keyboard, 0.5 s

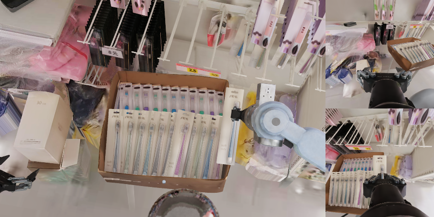R 225 1152 547, -12 87 47, 98 17 -6, 10. L -410 1183 403, 34 60 72, 91 -2 -41, 103. Camera 1950, 0 90 44, 100 0 0

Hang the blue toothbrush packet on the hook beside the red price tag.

R> d56 f19 w9 i11 q7 l9 x10
